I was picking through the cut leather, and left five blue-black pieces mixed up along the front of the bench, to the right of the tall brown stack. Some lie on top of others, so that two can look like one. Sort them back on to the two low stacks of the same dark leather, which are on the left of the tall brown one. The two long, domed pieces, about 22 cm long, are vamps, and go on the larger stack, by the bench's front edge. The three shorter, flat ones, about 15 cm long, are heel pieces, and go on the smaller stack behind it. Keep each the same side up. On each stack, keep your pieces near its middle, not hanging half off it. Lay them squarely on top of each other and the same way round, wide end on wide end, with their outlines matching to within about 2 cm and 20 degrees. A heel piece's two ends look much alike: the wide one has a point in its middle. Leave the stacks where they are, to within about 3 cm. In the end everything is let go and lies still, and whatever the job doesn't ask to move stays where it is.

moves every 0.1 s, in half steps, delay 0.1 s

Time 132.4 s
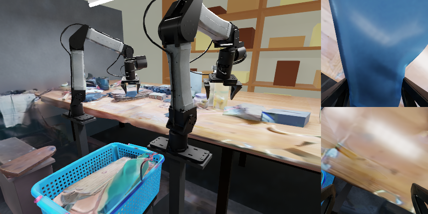C516 R564541431501597524600501492097 L452548516500597526600499507069

L373504584499508508490
L370518581496510511490
L372522580496514511490
L376520579495516509490
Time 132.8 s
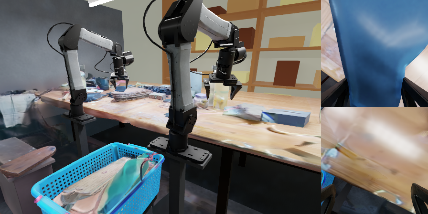C516 R564541431501597524600501492097 L430546533497596528599500512069

L376520576493516511490
L379520577492516509490
L383520581494516508490
L388520590494518505490
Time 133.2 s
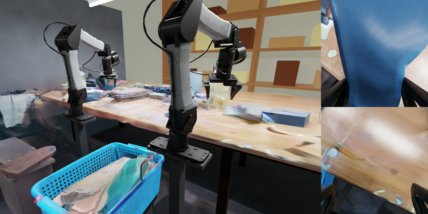C516 R564541431501597524600501492097 L407546547493596527599503513069

L389518595494518505490
L389518595494516505490
L388518597495516504490
L388520597496514501490
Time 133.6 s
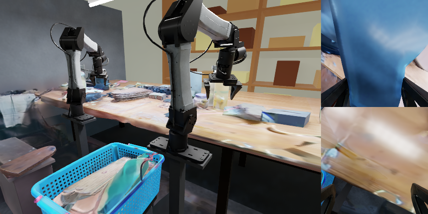C516 R564541431501597524600501492097 L382546565490596527599507512069

L390528596496512501490
L392538592494512499490
L413560574492512499490
L432578559492510499490
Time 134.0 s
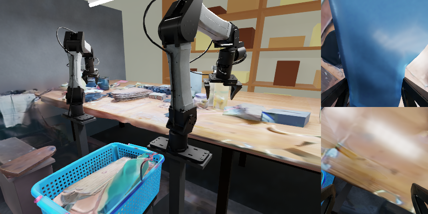C516 R564541431501597524600501492097 L364548579488595528599509511069

L465588536493510498490
L485586526495508497490
L499576511495506497490
L506578498492504496490
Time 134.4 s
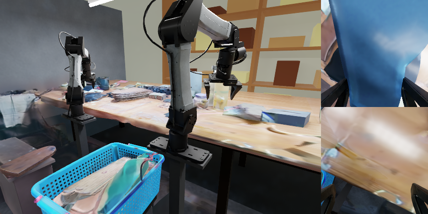C516 R564541431501597524600501492097 L358555586488595530599510508069

L508578488489502493490
L509578485486502493490
L510570487488502495490
L508566488489500493490
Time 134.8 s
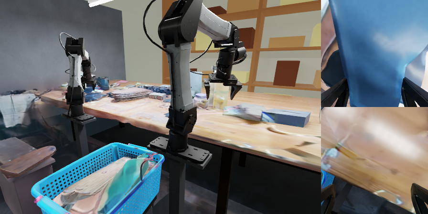C516 R564541431501597524600501492097 L358560586488595530599510507069

L509560485489500493490
L509556485489500493490
L509552485488500495490
L507550486489500493490
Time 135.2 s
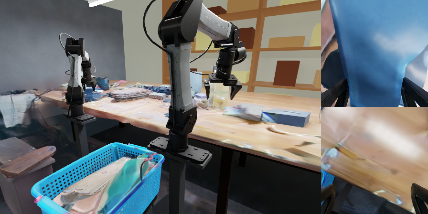C516 R564541431501597524600501492097 L358561586488595530599510507069

L508550488491500495490
L508550488491500495490
L507544486491500495490
L505524493495500497490
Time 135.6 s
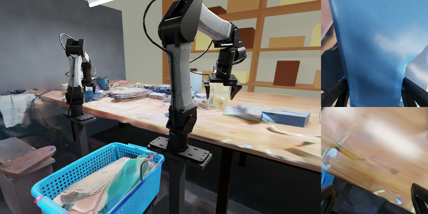C516 R564541431501597524600501492097 L359566584490596526599509507069

L503508500
hold
hold
hold
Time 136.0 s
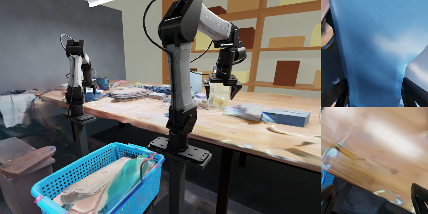C516 R564541431501597524600501492097 L359567584491596526599508507069

hold
L500500500500500500516
L500500500500500500516
L500500500500500500514
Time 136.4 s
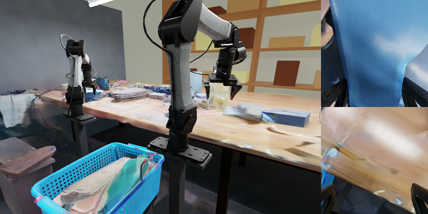C516 R564541431501597524600501492097 L359567584491596526599508507083

hold
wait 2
L500496500
L500492500504500502500
L500480500507500502500
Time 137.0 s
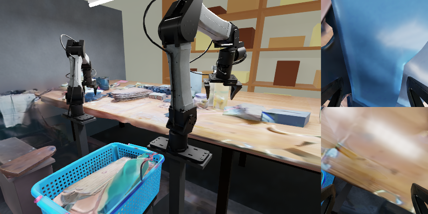C516 R564541431501597524600501492097 L359568584491596526599508507084

L500468497510500502500
L498440501510500502500
L498414504508500504500
L515390496510502502515
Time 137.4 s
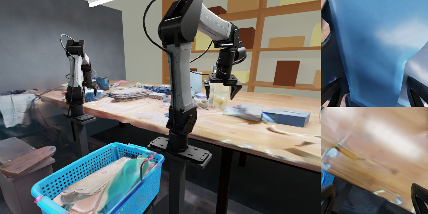C516 R564541431501597524600501492097 L360568581491597523600507506084

L528368500515504503515
L568378475517508502507
L605400460516510500500
L633436432509514498500
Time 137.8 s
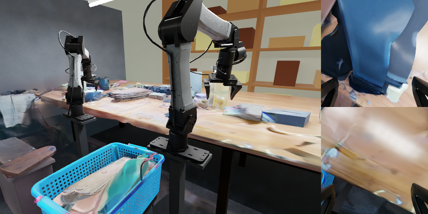C516 R564541431501597524600501492097 L367554577492596526600507503098

L636466419503512497500
L629476414502510496500
L627476418503510495500
L627472421505510496500
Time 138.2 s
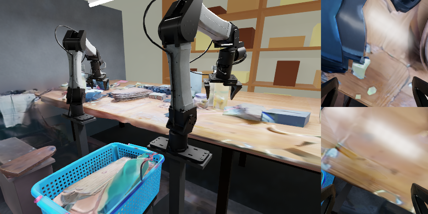C516 R564541431501597524600501492097 L394553561499597524600504491098

L626472420503510495500
L626476417503510495500
L620478413501510494500
L619480412501510494500
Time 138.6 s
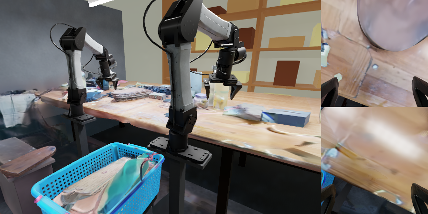C516 R564541431501597524600501492097 L414552549505597523598500481098

L618482413499510496500
L618482413499508496500
L616484414499508496500
L616482414501508494500
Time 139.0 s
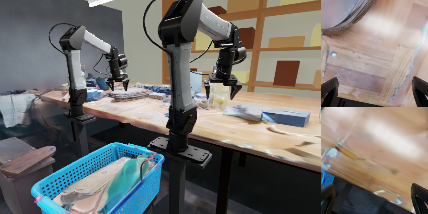C516 R564541431501597524600501492097 L436552533510598518595496469098

L617482419501508494500
L621482423501508494500
L626482427499508496500
L625482425499506496500
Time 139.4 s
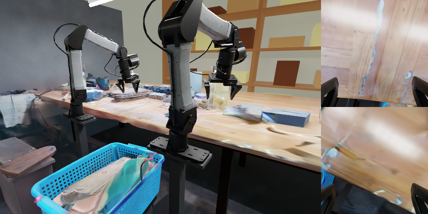C516 R564541431501597524600501492097 L459551516514598513590492458098

L628482426498506494500
L628484423498508494500
L630484421498508494500
L630484416498508494500
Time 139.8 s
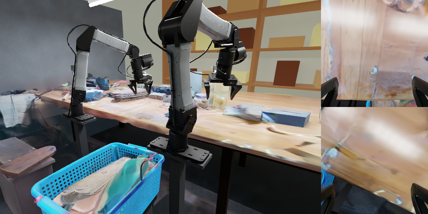C516 R564541431501597524600501492097 L478551505516598509587490451098

L632484415496508493500
L632484415496508493500
L630486413495508494500
L623488417498506494500
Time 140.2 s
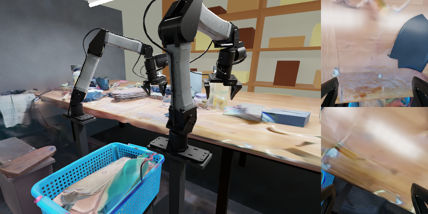C516 R564541431501597524600501492097 L500551491518598506583488446098

L616488420498504494500
L590486436498502494500
L571488451498502494500
L541486471
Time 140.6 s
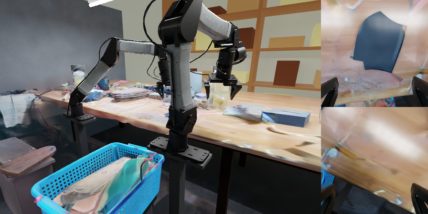C516 R564541431501597524600501492097 L516551480520598503581485443098

L523488484
L508488488
L504488489
L503490487
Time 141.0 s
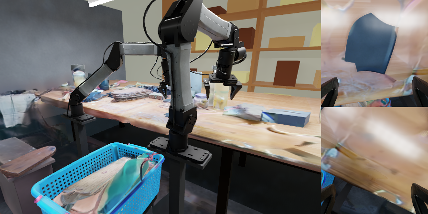C516 R564541431501597524600501492097 L519551480520598503581485443098

L504490489
L502492490
L502496493
hold
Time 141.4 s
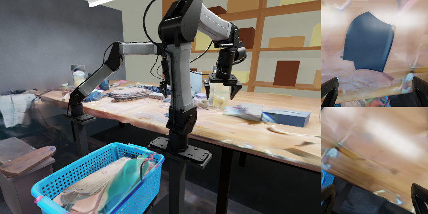C516 R564541431501597524600501492097 L519550478521598502581484443098

hold
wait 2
L497516497502500506500
L494532489503502513500
L488564479503504523500
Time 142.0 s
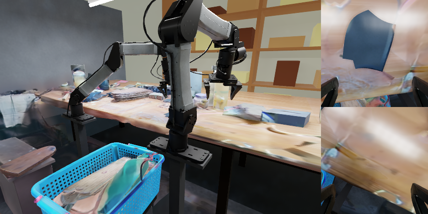C516 R564541431501597524600501492097 L519551477519598502581486443098

L486586473503506529500
L487598477504506527500
L492598484505504522500
L496574495505502512500
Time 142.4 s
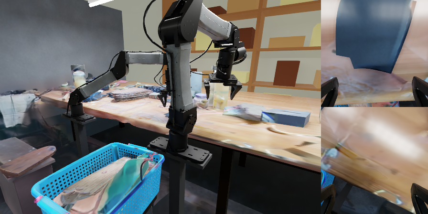C516 R564541431501597524600501492097 L516568472502600502580500440098

L500552503
L498526507
L491510508
L498492507
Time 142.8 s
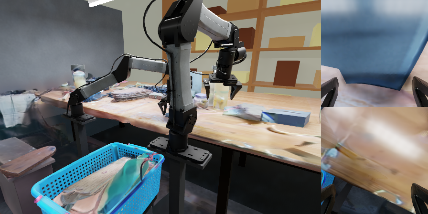C516 R564541431501597524600501492097 L515576471498600502579503439098

L501488507
L501488507
L501488507
L499490506
L501486504
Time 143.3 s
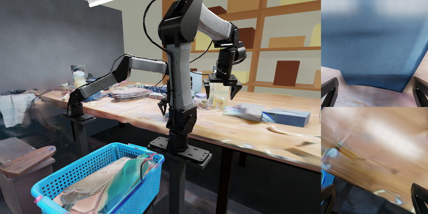C516 R564541431501597524600501492097 L515577472498600503579504439098

L503482503
L503482503
L504484502
L501486502
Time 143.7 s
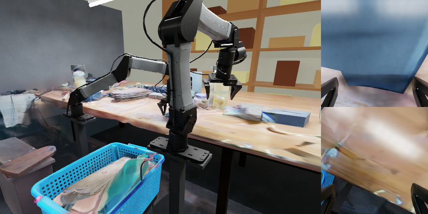C516 R564541431501597524600501492097 L515575472499600504579503439098

L501494502
hold
hold
hold
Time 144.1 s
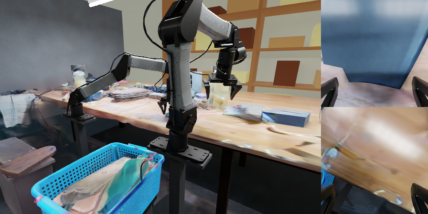C516 R564541431501597524600501492097 L516574472500600504580502439098

L492508499500500503500
L485516497498498507500
L489518499498498504500
L502516499
L507516496497500497500
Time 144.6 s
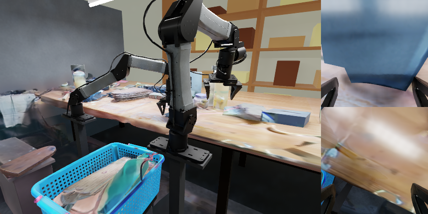C516 R564541431501597524600501492097 L514576472498600504580504440098

L510518497498500494500
L506518498
L497510497
L497510497
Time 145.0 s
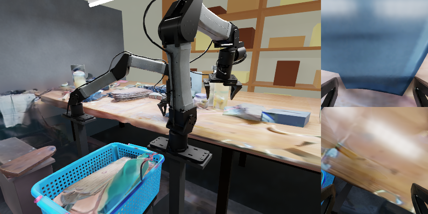C516 R564541431501597524600501492097 L516577472501600504580501440098

L497510497
L497510497
L497510497
L497508497
L497508497
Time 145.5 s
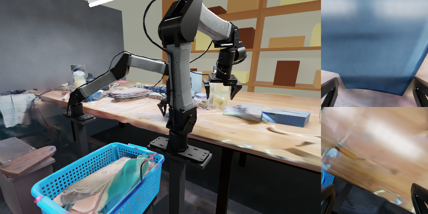C516 R564541431501597524600501492097 L516577472501600504580501440098

L497508497
L497508497
L497508497
L497508497
L497508497
L497508500500500503460
L497508500500500503460
L498506501500500503460
L498506501500500503460
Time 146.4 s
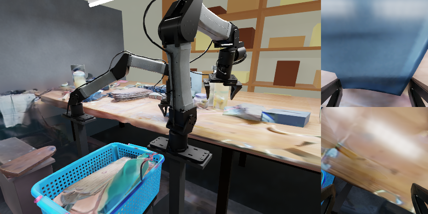C516 R564541431501597524600501492097 L516577471501600503580501440086

L501506502500500500460
L503504500502500499490
L500500500505500496490
L498492501507500489490
L495484504510500484490
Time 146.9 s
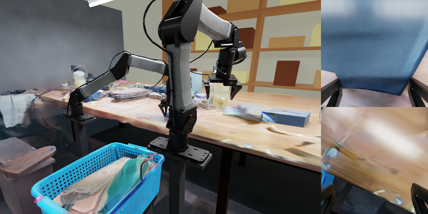C516 R564541431501597524600501492097 L516577471504600503580499440086

L494470502510500490490
L494456502509500495490
L497436503504500502490
L508416504501500502490
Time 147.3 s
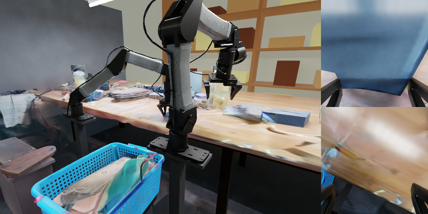C516 R564541431501597524600501492097 L512575471502600504580501440086

L527416501499500493490
L523442502498500491490
L511474501
L510488500
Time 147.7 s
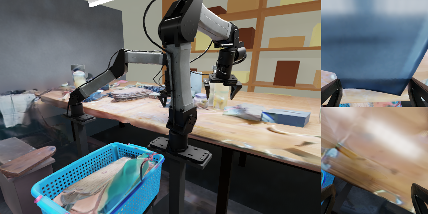C516 R564541431501597524600501492097 L515563471504600504580499440086

L507494499
L506496501
L506494501
L504494502
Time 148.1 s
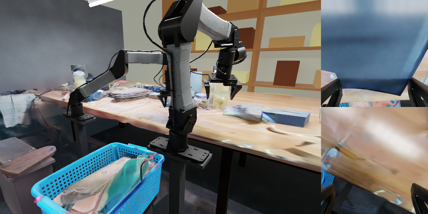C516 R564541431501597524600501492097 L516563471505600504580499440086

L503494500
L503494500
L498496501
L503494500
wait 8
L498476504
L495456507499500496490
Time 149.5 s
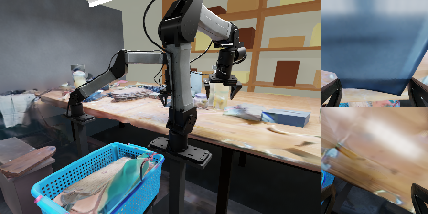C516 R564541431501597524600501492097 L515561471505600504580498440086

L480440532500498497490
L453432557501496502490
L427426591503492497490
L408428612502492493490
